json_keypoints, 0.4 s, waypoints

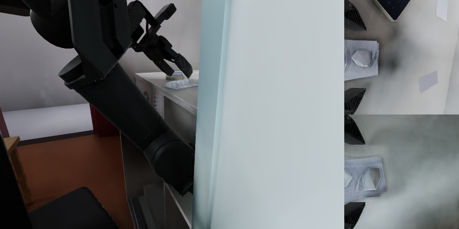R 298 -398 23, 52 -17 -83, -33 -95 -1, 97. L 375 -149 386, 72 -12 -68, -10 -99 6, 96. Camera -92 -615 483, 63 70 -34, 74 -67 0
{"right": {"points": [235.4, -377.5, 123.3, 317.3, -342.7, 23.9, 279.3, -452.9, 22.3]}, "left": {"points": [288.4, -134.6, 468.2, 369.1, -206.4, 390.1, 381.1, -91.3, 382.7]}}

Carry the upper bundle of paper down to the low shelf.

{"right": {"points": [137.9, -333.0, 192.8, 241.4, -299.8, 115.5, 208.4, -411.4, 111.2]}, "left": {"points": [254.0, -27.9, 529.9, 335.7, -115.2, 471.1, 360.0, -3.5, 453.1]}}
